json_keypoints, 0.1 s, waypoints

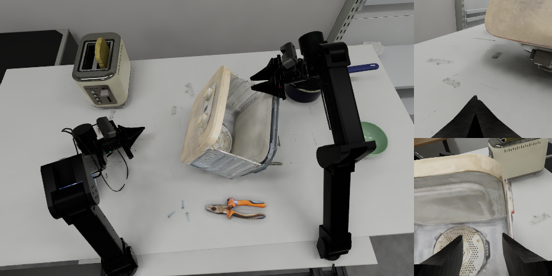R 452 -113 254, 9 92 -39, 97 -17 -17, 38. L 427 268 72, 49 -86 -14, -87 -49 1, 0. Camera -41 53 857, 47 -2 -88, -7 -100 -2
{"right": {"points": [441.1, -222.9, 300.2, 423.9, -107.9, 258.6, 480.5, -117.8, 248.9]}, "left": {"points": [368.4, 371.1, 88.6, 418.3, 262.7, 72.1, 435.7, 272.6, 71.8]}}

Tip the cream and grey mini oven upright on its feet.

{"right": {"points": [412.6, -224.6, 332.0, 400.4, -114.3, 276.2, 462.7, -128.5, 271.3]}, "left": {"points": [372.8, 360.7, 89.0, 422.5, 252.4, 72.0, 439.9, 262.2, 71.8]}}
